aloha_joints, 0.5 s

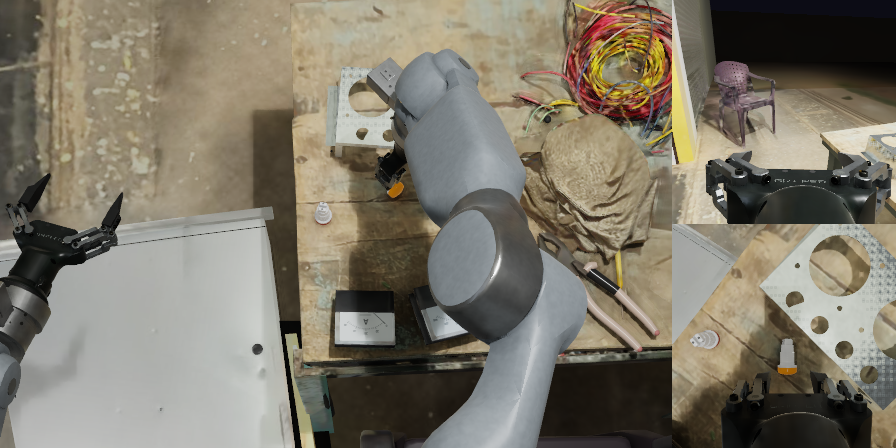R joints 22 79 -116 38 90 -40 -40, 656 -206 59, 7 7 -100, 72 -69 0, 47. L joints 85 -77 -34 -117 -12 26 6, 539 210 210, 95 -17 -26, -18 -98 1, 102. Camera 142 -161 1227, 34 3 -94, 10 -100 0
[1.479, -1.351, -0.585, -2.043, -0.211, 0.459, 0.100, 1.00, 0.379, 1.384, -2.020, 0.659, 1.569, -0.696, -0.690, 0.47]

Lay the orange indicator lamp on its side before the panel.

[1.479, -1.351, -0.585, -2.043, -0.211, 0.459, 0.100, 1.00, 0.353, 1.390, -2.017, 0.644, 1.577, -0.690, -0.673, 0.46]
